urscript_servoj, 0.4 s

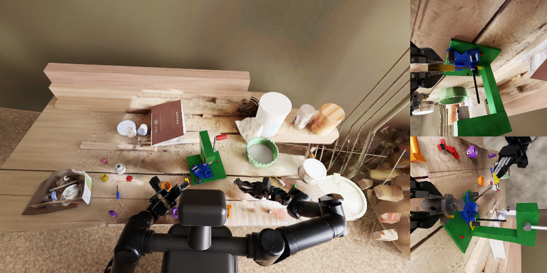R joints 98 -108 -37 -98 -58 -42 20, 354 -221 99, 34 88 -34, 93 -36 -1, 20. L joints 32 18 -1 -141 98 32 41, 330 92 146, 70 -51 -50, 22 -51 83, 12. Camera -110 -7 1276, 56 0 -83, 4 -100 2
servoj([1.7047, -1.8846, -0.6505, -1.7094, -1.0151, -0.7331, 0.3518]) # right
rq_move(207) # right
servoj([0.5603, 0.3101, -0.0151, -2.4640, 1.7063, 0.5581, 0.7190]) # left
rq_move(226) # left

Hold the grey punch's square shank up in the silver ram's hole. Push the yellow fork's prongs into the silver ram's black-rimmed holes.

servoj([1.7701, -2.0202, -0.7036, -1.6960, -1.0572, -0.7813, 0.2248]) # right
rq_move(242) # right
servoj([0.5259, 0.3083, -0.1170, -2.4151, 1.6989, 0.4798, 0.5855]) # left
rq_move(255) # left
